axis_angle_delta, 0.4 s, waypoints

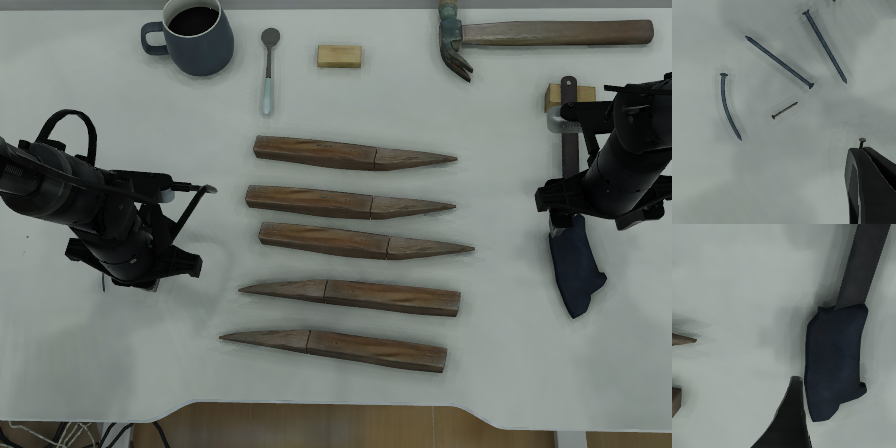R 336 -258 89, 1 0 -100, 9 -100 0, 69. L 284 242 51, 1 0 -100, -15 -99 0, 1. Camera -5 0 842, 41 3 -91, 0 -100 -3

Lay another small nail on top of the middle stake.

right position: 0.0 0.0 0.0; rotation: -0.57 -0.16 0.80 0.1; gripper: 7.0
left position: 1.4 -5.9 1.2; rotation: 0.03 0.01 -1.00 24.0; gripper: 0.0
